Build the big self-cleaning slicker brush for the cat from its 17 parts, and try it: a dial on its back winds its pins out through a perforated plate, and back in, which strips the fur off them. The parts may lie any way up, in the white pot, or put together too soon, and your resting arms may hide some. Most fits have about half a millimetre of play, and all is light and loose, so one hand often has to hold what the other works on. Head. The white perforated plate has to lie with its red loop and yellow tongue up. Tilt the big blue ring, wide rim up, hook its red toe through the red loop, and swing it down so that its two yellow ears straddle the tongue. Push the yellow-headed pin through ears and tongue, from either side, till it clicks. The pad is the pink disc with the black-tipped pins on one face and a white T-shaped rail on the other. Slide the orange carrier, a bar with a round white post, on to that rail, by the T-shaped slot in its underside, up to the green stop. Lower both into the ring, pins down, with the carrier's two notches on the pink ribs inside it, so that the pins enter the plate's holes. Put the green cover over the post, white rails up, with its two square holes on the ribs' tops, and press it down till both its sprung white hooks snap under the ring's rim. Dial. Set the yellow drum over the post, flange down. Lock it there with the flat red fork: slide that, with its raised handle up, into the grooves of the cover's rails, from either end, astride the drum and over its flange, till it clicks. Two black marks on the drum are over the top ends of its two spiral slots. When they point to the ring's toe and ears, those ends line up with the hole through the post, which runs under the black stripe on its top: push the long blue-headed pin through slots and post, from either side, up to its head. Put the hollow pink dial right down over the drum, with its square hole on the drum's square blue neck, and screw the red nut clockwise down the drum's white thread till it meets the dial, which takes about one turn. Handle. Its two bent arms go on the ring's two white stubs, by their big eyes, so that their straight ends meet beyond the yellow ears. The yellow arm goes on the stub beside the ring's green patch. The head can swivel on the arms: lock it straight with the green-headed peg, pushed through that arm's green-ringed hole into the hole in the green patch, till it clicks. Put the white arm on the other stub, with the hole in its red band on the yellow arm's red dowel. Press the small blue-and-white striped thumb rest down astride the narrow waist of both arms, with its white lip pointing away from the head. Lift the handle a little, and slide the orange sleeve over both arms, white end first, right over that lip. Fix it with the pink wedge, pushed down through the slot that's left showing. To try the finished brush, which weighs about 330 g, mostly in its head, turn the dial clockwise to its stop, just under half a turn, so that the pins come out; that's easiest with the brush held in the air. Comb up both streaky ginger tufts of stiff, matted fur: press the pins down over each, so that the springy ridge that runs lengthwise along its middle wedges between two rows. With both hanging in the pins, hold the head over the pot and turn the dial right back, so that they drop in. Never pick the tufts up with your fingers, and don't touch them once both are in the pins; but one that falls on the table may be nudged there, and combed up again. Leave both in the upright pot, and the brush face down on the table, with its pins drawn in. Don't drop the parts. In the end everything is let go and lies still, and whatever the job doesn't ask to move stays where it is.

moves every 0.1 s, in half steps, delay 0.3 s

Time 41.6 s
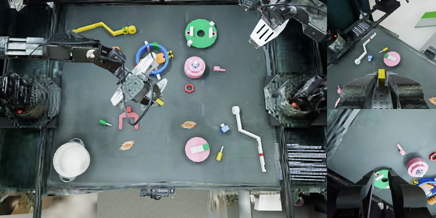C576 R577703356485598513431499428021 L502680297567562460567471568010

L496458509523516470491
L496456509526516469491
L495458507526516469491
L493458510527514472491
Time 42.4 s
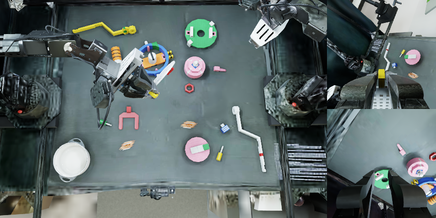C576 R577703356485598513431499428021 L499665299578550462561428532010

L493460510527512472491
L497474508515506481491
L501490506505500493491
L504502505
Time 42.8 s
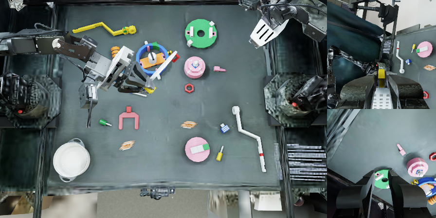C576 R577703356485598513431499428021 L497658300583543463549413510010

L505502503
L505502503
L506504502
L505502503
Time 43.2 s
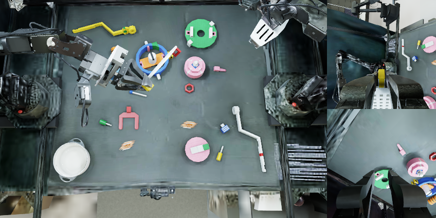C576 R577703356485598513431499428021 L497656300584541464546411506010

L506502502
L506502502
L505504503
L505504503
L506502502
L506502502
L506502502
L506502502
L506502502
L506502502
L506502502
L504504501
L505502503
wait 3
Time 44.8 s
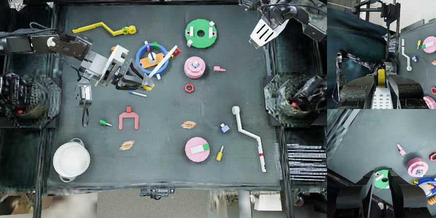C576 R577703356485598513431499428021 L497656300584541464546411507010

hold
hold
hold
hold
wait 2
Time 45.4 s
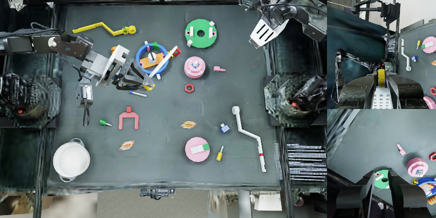C576 R577703356485598513431499428021 L497657301584541464547412508010

R493498503507486497500
R489496505513472495500
R484494506517460493500
R481490506520458492500
R479488510522458493500
R479488510522458493500
R477484508522458493500
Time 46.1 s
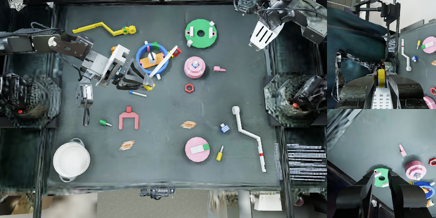C576 R575702357486597519446508416021 L497657301584541464547412508010

R475484507522458493500
R474482506522458493500
R472482505523458492500
R471482504523458492500
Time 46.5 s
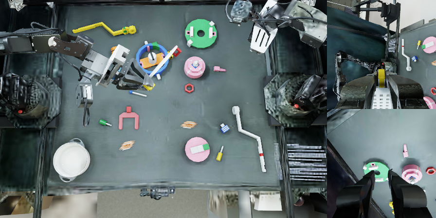C576 R572701358485595527469521407021 L497657301584541464547412508010

R469480503522458493500
R468478504522458493500
R469478503522460493500
R467476499522460493500
